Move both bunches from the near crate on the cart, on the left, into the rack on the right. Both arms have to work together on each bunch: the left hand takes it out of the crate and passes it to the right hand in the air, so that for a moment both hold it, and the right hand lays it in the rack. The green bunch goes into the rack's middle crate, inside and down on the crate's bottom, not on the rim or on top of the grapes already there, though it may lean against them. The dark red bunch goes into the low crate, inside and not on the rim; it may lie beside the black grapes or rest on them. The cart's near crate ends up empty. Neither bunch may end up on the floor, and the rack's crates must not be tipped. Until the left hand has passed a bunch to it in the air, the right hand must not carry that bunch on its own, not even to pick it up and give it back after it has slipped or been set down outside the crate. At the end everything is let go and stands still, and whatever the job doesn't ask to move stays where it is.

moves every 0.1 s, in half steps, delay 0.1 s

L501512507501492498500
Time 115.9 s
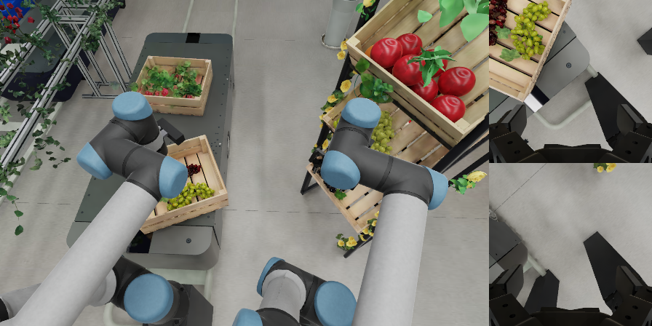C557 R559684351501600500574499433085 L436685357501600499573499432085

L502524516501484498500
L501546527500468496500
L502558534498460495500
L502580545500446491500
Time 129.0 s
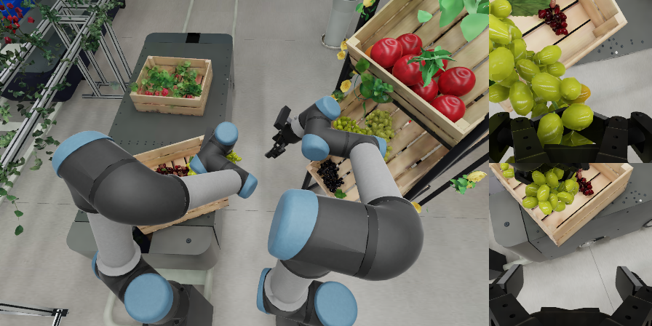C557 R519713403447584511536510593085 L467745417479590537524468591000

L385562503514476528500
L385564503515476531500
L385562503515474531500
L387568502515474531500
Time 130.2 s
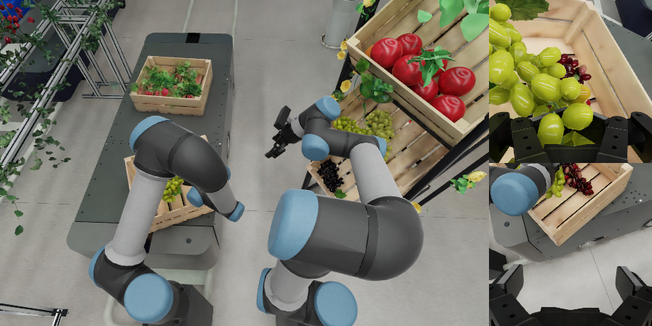C557 R519713403447584511536510593085 L421787418429559538507452588000

L484578493505492509500
L489552495501494507500
L492540494500496504500
L494522495
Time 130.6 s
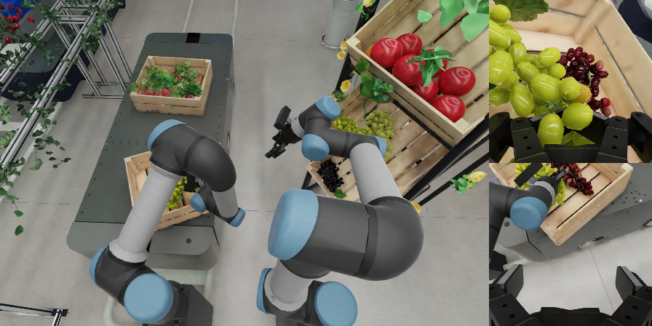C557 R519713403447584511536510593085 L419798418425555536506451587000

L495512496
L497504497
L497504497
L497504497
L496504498
L496504498
L496502498
L497502497
L497502497
L497502497
L497502497
L497502497
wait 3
L498512499
L500522500
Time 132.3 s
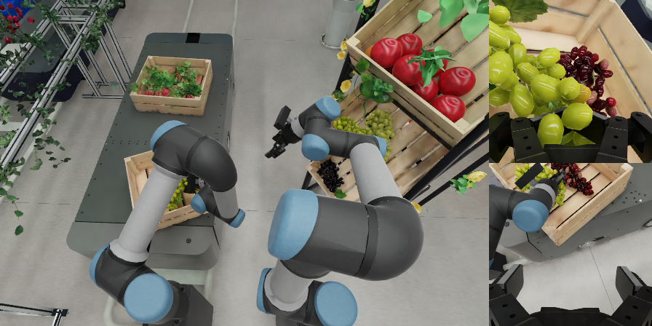C557 R519713403447584511536510593085 L419799417424555536506451587000

L500534500
L499536502
L499536502
L501534503
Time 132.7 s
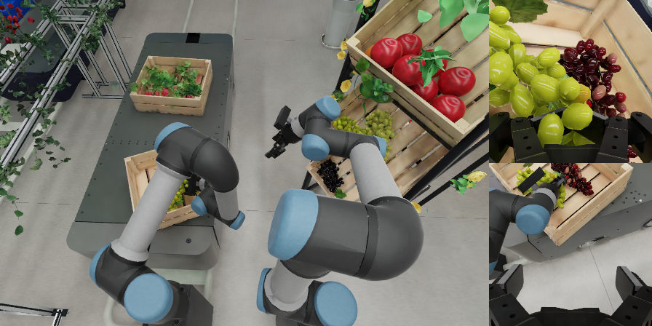C557 R519713403447584511536510593085 L419806417424555536506451587000

L501530503
L501526503
L501514503
L501506503
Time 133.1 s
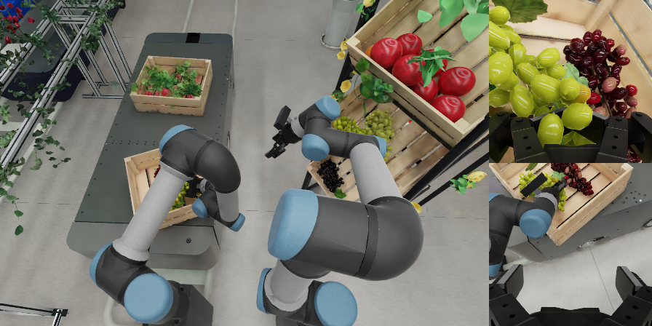C557 R519713403447584511536510593085 L419811417424555536506451587000

hold
hold
hold
hold
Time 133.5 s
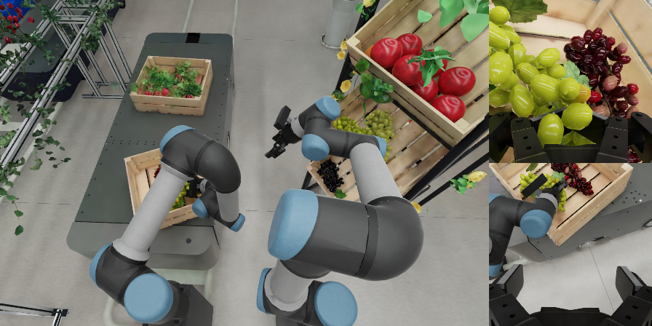C557 R519713403447584511536510593085 L419811417424555536506451587000

hold
L500500500500500500540
L500500500500500500540
L500500500500500500540
L500500500500500500540
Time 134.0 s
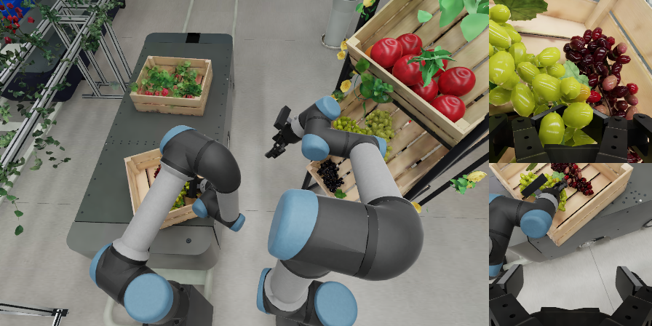C557 R519713403447584511536510593085 L419811417424555536506451587024

L500500500500500500540
L500500500500500500540
L500500500500500500537
L500500500500500500525
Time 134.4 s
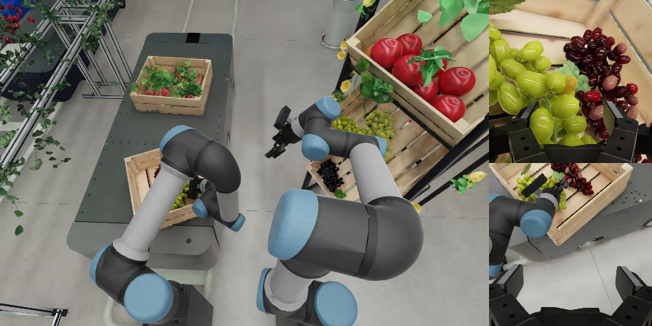C557 R519713403447584511536510593085 L419811417424555536506451587066

L500500500500500500513
hold
hold
hold
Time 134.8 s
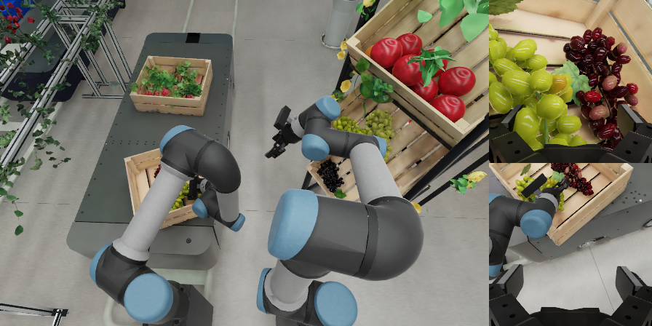C557 R519713403447584511536510593085 L419811417424555536506451587085

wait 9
L503498497499498497500
L506494496496496494500
L510492493496492489500
L510488493495492487500
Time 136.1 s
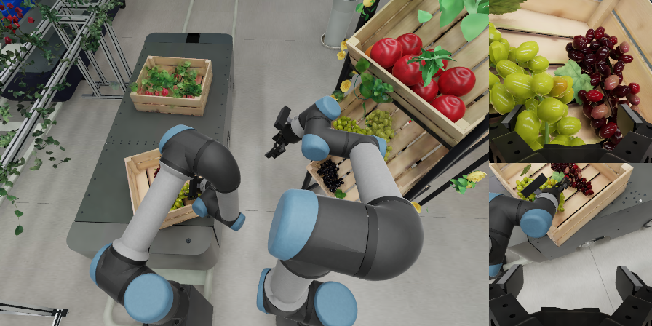C557 R519713403447584511536510593085 L420810416425558533502452588085

L510488493496490485500
L509488495495492487500
L509490495495490487500
L509488495495490487500
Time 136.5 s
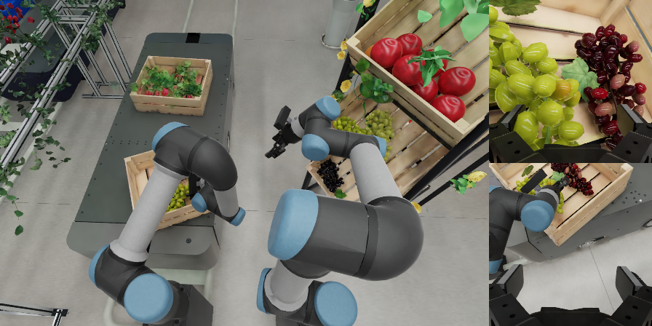C557 R519713403447584511536510593085 L421809415428564528495455589085

L509488495496490485500
L511486496498490486500
L512486497498492486500
L513486495496490485500
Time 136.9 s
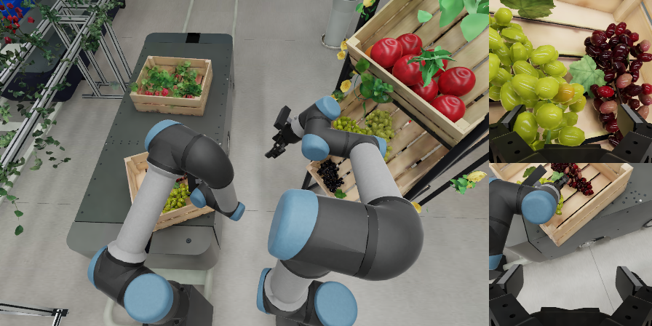C557 R519713403447584511536510593085 L423808414433571521485459590085

L514486493496490485500
L516484489497488483500
L515482491498490486500
L515484491498492486500
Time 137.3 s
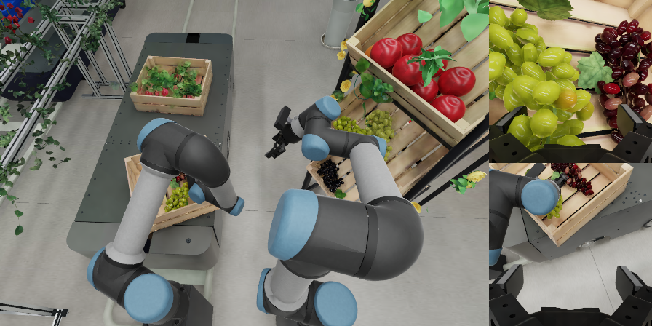C557 R519713403447584511536510593085 L425806412439578515475463590085

L509490495497496492500
L505494498
L501496498
L501496498
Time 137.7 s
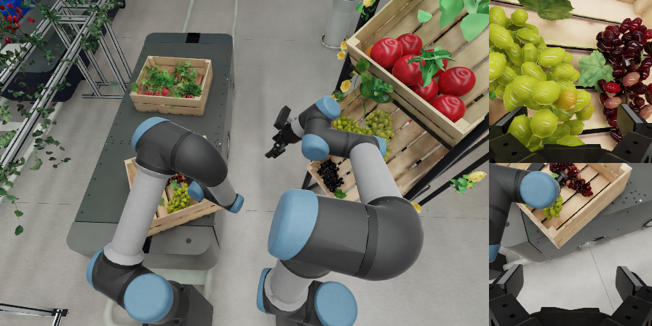C557 R519713403447584511536510593085 L426805412441580513473465590085

L501496498
L502496501
L502496501
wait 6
L495500506
L490500513
L486500522
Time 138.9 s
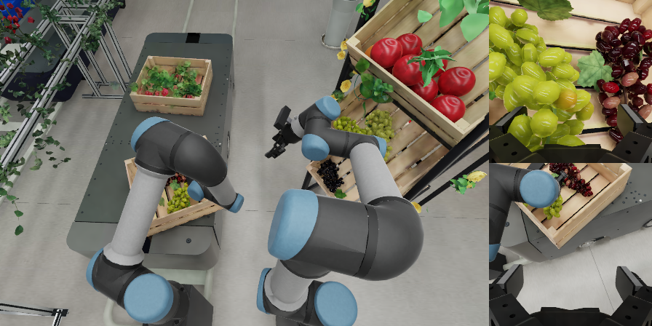C557 R519713403447584511536510593085 L426804412442580513472465590085

L484502526
L483504528
L481506527
L482506525
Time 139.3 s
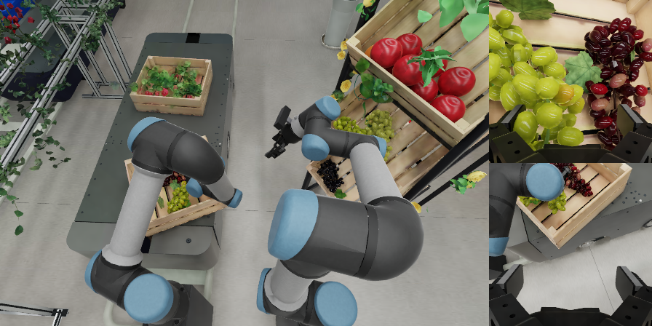C557 R519713403447584511536510593085 L423804417442580513472465589085

L483506523
L490506513
L494506504
L498506499
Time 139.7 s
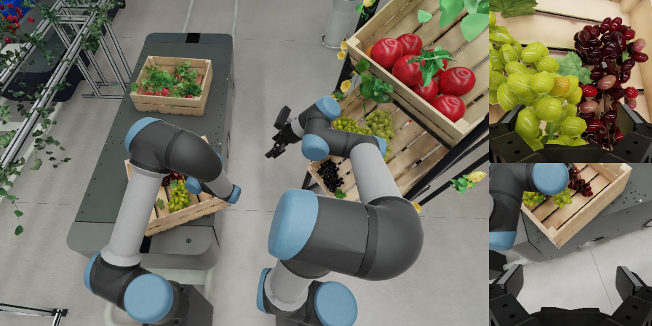C557 R519713403447584511536510593085 L421804420442580513472465589085

L498506499
L498506499
L498506499
L498504499
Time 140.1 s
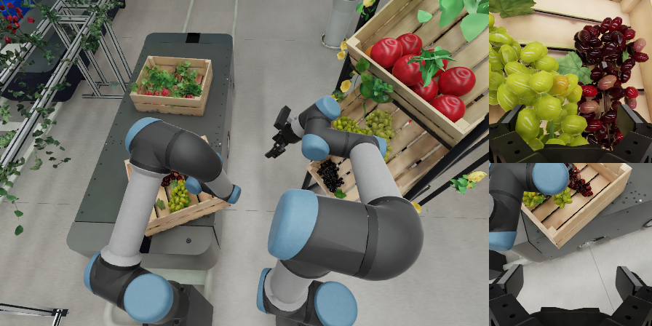C557 R519713403447584511536510593085 L421805420442580513472465589085

hold
hold
hold
L503508503498500504500
L508512506497502507500
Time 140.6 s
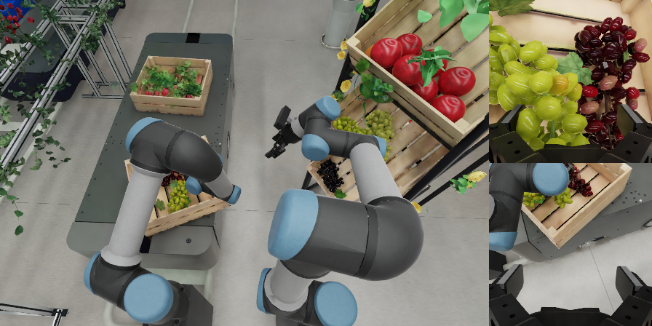C557 R519713403447584511536510593085 L421805420441580513472465590085

L514520508492502512500
L518522508490504513500
L520528509490504513500
L522528510491506511500
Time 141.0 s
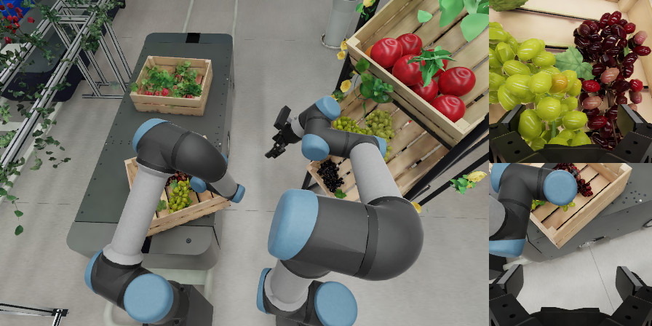C557 R519713403447584511536510593085 L423808421436576510476468592085

L520530509491506509500
L519530511490508507500
L518532508491510500500
L520532509494512495500
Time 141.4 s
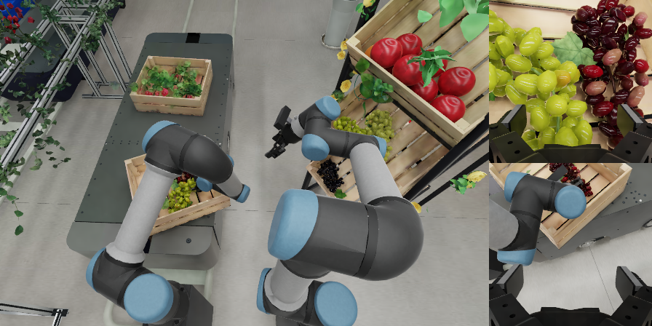C557 R519713403447584511536510593085 L426813423433573509481472594085

L517526506496510489500
L517520506498510486500
L514512502499510482500
L512510499501510478500
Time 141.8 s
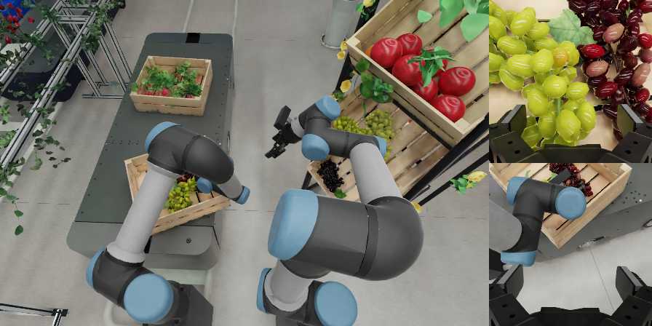C557 R519713403447584511536510593085 L429818425438578511486475596085

L508508497502508477500
L509506500504508477500
L511502500504508477500
L511500500504510476500
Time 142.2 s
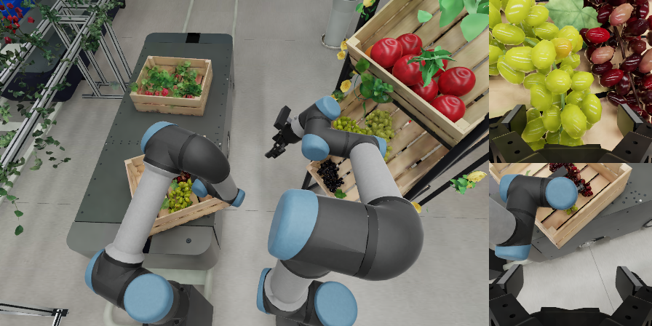C557 R519713403447584511536510593085 L431820424450585515488476596085

L511498500503510473500
L511498500504510471500
L513496499504510471500
L513496499505510469500
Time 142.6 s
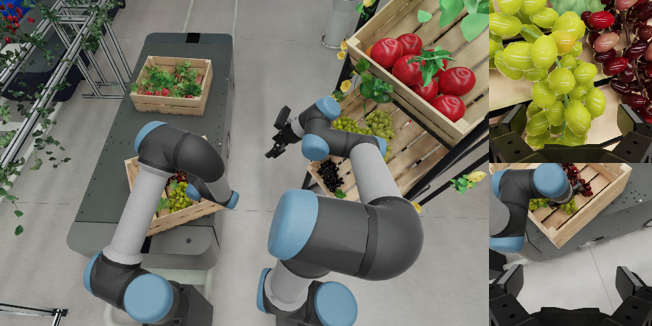C557 R519713403447584511536510593085 L433820424469593520490476597085

L514494498506510468500
L512494499506512468500
L512492497506512468500
L512494497507512466500
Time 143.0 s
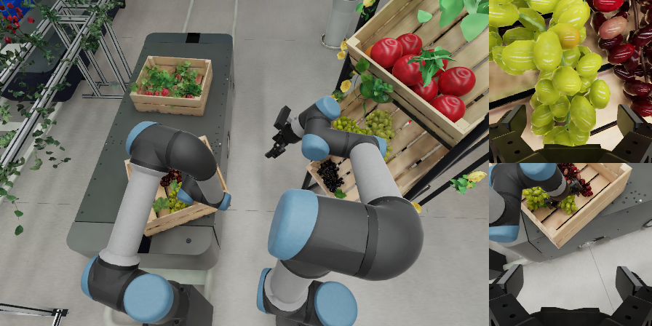C557 R519713403447584511536510593085 L435820423486596524492475596085

L511496494504508471500
L507498494503508479500
L503500497501504492500
hold
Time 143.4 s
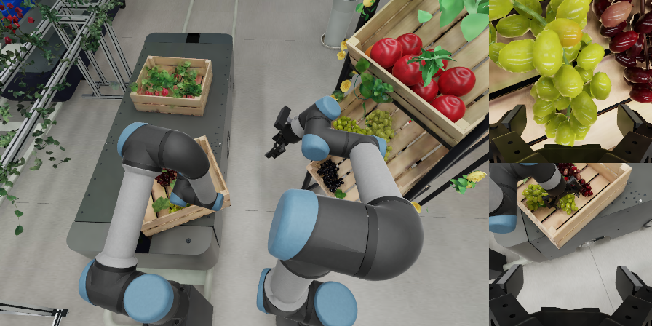C557 R519713403447584511536510593085 L437819423503596527493473596085

hold
hold
hold
L492500499498494499500
L485500500498490499500
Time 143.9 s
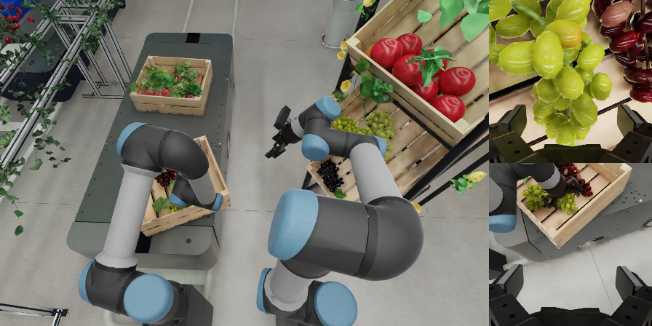C557 R519713403447584511536510593085 L437819423504596527493473596085

L477500503500484500500
L475498506502484501500
L475498506500484500500
L476498505500486500500
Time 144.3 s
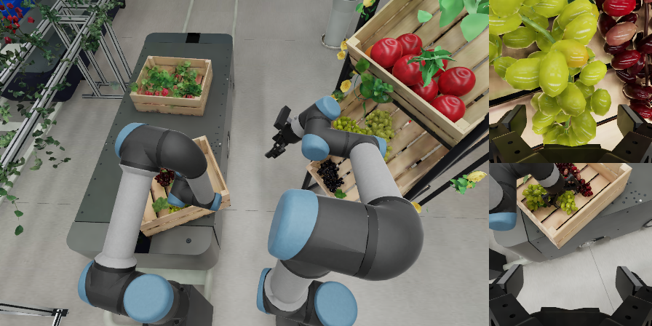C557 R519713403447584511536510593085 L433820423502596527485474595085

L485498504500490500500
L493496506
L498496504
L500496504
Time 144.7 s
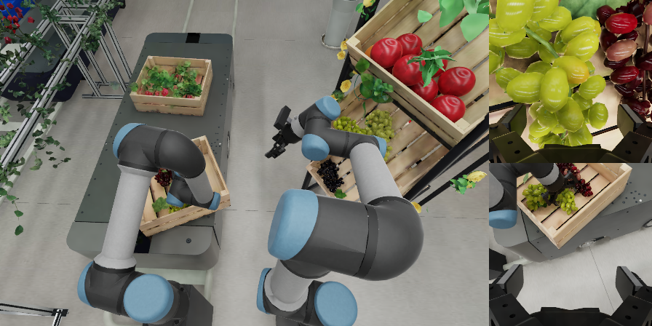C557 R519713403447584511536510593085 L431820423500596527480474594085

L500496504
L500496504
L498496504
L500496504
L501496503
L501496503
L501496503
L500496504
L501496503
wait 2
L501498503
L501498503
L501498503500500500460
L501498503500500500460
L501498503500500500460
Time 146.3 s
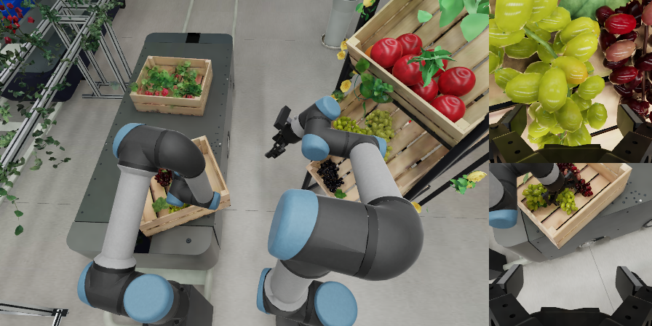C557 R519713403447584511536510593085 L431820423500596527479474594077

L501498503503500499460
L501498503501500498460
L500500500500500500460
L499502497498500499460
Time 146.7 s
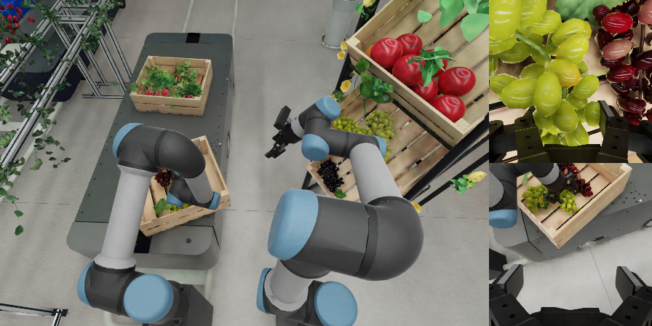C557 R519713403447584511536510593085 L431819423500596527479473594047

L499500497500500500460
L501500498500500500460
L500500500500500500460
L500500500500500500460
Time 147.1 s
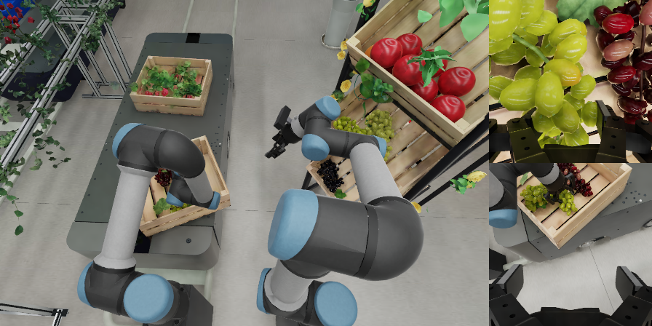C557 R519713403447584511536510593085 L431819423500596527479473594043

L500500500500500500460
L500500500500500500460
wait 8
L500492500
L499482502500502500490
L498470504500504500490
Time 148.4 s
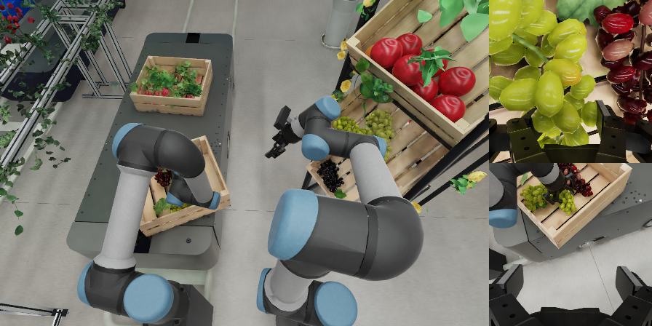C557 R519713403447584511536510593085 L431819423500596527479474594043

L498466504
L498460504500506500490
L498454504
L498456505500506500490
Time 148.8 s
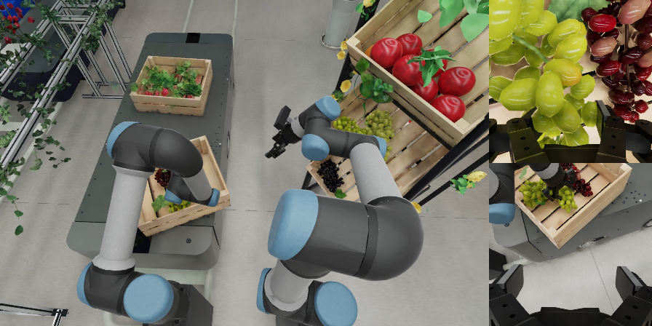C557 R519713403447584511536510593085 L431812424501596527483474595043

L496462505
L497478503
L498488499
hold
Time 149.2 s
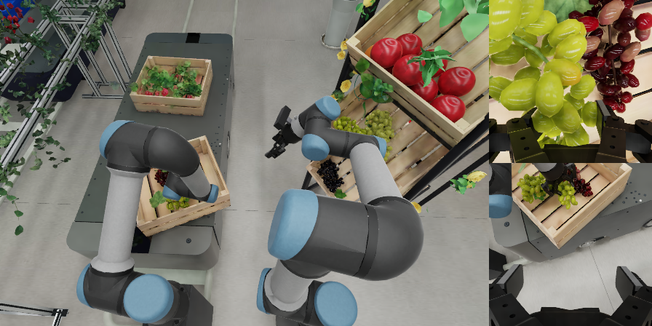C557 R519713403447584511536510593085 L431807425502596527484474595043

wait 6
L499486502
L499472502
L498440504
L498420505
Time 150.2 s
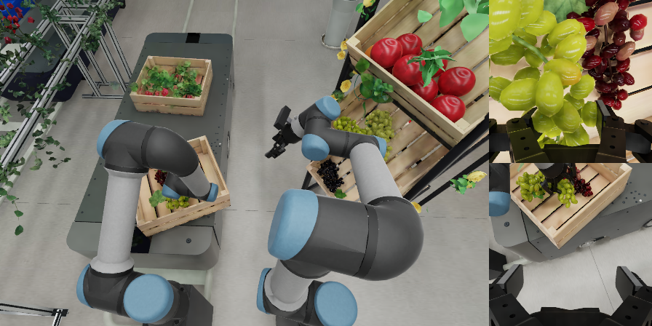C557 R519713403447584511536510593085 L430803425502596527484474595043

L497386507
L497370507
L506356505500504500490
L518356504500508500490
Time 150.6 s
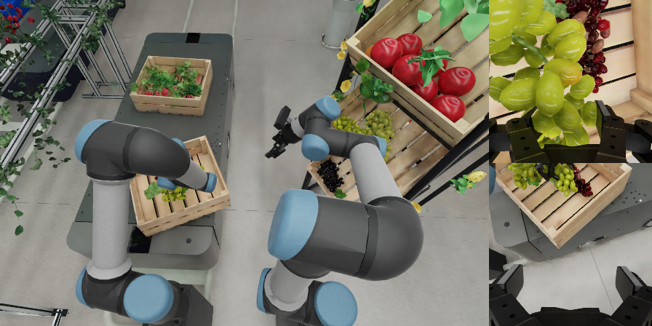C557 R519713403447584511536510593085 L430780426502596527484474595042

L548364495500514500490
L572374491500518500490
L601396484500524500490
L615410484500528500490
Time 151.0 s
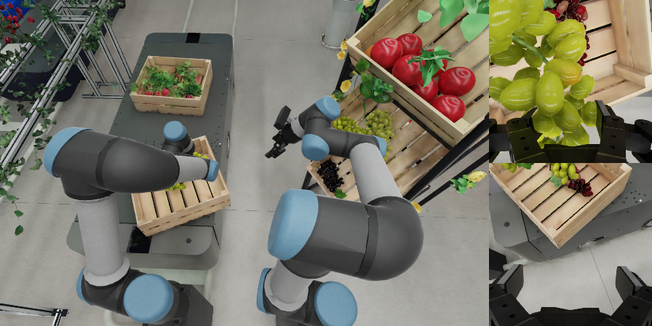C557 R519713403447584511536510593085 L439759425504596527492474596042

L630428479500530500490
L634434479500532500490
L636438475500532500490
L635436477500532500490
